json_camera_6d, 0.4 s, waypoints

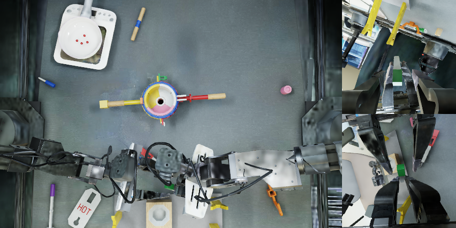R 17 178 692, -50 36 79, 21 -83 51, 10. L -9 168 688, 95 26 20, 15 -89 43, 38. Camera 849, 0 -7 -100
{"right": {"position": [0.017, 0.178, 0.692], "rotation": [-0.842, -0.421, -0.337, 0.214, -0.834, 0.508], "gripper": 0.010}, "left": {"position": [-0.009, 0.168, 0.688], "rotation": [-0.287, 0.373, 0.882, 0.154, -0.891, 0.427], "gripper": 0.038}}

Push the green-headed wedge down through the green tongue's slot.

{"right": {"position": [0.017, 0.178, 0.692], "rotation": [-0.842, -0.420, -0.338, 0.212, -0.834, 0.509], "gripper": 0.000}, "left": {"position": [-0.008, 0.169, 0.686], "rotation": [-0.283, 0.370, 0.885, 0.157, -0.892, 0.423], "gripper": 0.001}}
